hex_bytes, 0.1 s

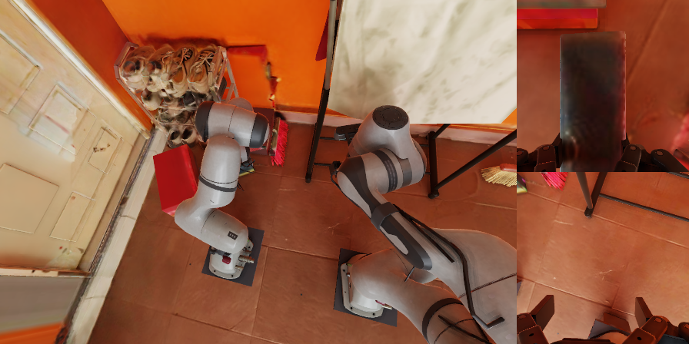R 215 800 340, -1 100 8, 99 0 11, 88. L -286 1238 604, -17 98 -4, -24 0 97, 56. Camera 1326, -11 91 41, 99 12 0

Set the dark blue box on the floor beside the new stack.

8008008008008008000007FE7FA8028017FE814000
